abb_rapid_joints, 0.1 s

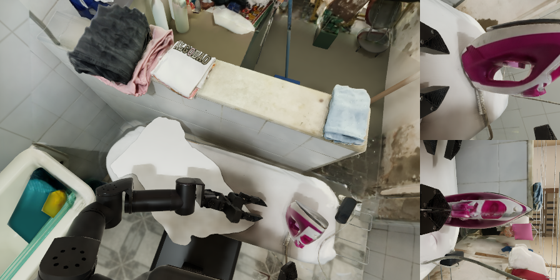R joints 65 -23 6 -99 -8 -59 -24, 151 -323 140, 98 -14 -11, -14 -99 -1, 0. L joints -31 26 -78 -91 6 1 -15, 303 -192 59, 13 -91 -40, -94 1 -33, 48. Camera 233 13 1012, 29 10 -95, 33 -94 0
T_ROB_R: MoveAbsJ [65.2,-23.0,6.4,-98.7,-8.0,-59.0,-23.9], vmax, fine, tool0;
T_ROB_R: g_MoveTo 0.0;
T_ROB_L: MoveAbsJ [-31.0,26.3,-77.9,-91.4,5.7,1.0,-15.3], vmax, fine, tool0;
T_ROB_L: g_MoveTo 47.6;

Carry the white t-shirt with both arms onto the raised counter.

T_ROB_L: MoveAbsJ [-28.8,30.8,-74.6,-94.7,6.7,0.3,-15.8], vmax, fine, tool0;
T_ROB_L: g_MoveTo 47.8;
